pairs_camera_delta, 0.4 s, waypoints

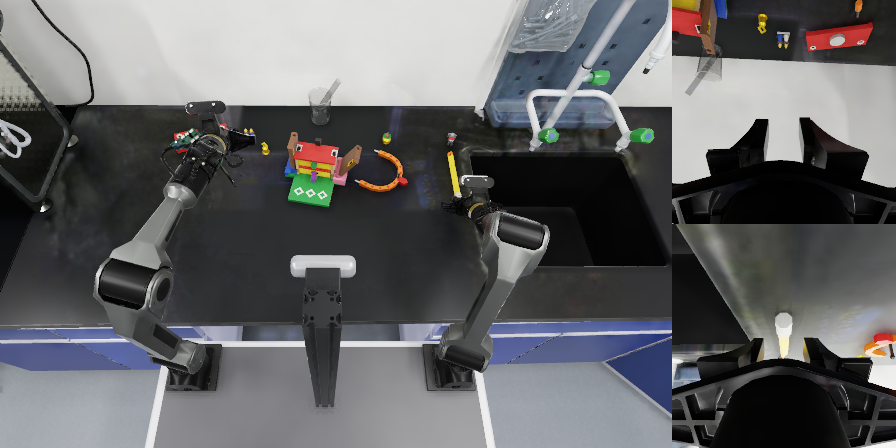R 367 -69 1188, -1 -32 95, -100 -2 -2, 40. L -263 -209 967, -6 -41 91, -100 7 -4, 29. Camera 1038, 2 -50 -87

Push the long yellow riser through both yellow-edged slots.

R: position x=-4 y=+3 z=+37 rotation rx=+0.2 ry=-0.1 rz=-0.8 grip=+1 | L: position x=+0 y=+0 z=+0 rotation rx=+0.0 ry=+0.1 rz=+0.0 grip=+1
